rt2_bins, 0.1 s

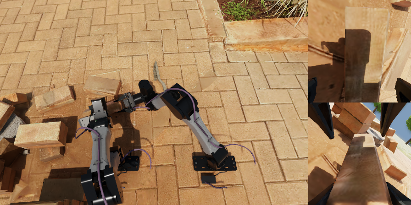R 285 252 80, -34 94 -6, 74 31 59, 51. L 220 329 108, 51 39 -77, 72 30 62, 86. Camera -170 34 966, 47 2 -88, 0 -100 -2

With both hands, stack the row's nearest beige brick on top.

0 129 127 129 129 125 127 224 132 131 124 127 129 127 22
